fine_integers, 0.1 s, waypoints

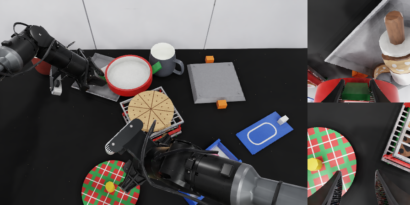R 210 7 101, 36 39 -85, 77 -64 3, 35. L 471 131 73, 16 -55 -82, 96 27 0, 26. Camera 16 -37 628, 56 0 -83, 1 -100 0
21035,717,10066,-25569,-12205,-7529,3522,47134,13062,7251,15731,20815,-4995,2574

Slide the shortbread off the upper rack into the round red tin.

22893,-2993,11701,-28317,-9594,-4698,3630,47038,13146,7173,15597,20784,-4942,0
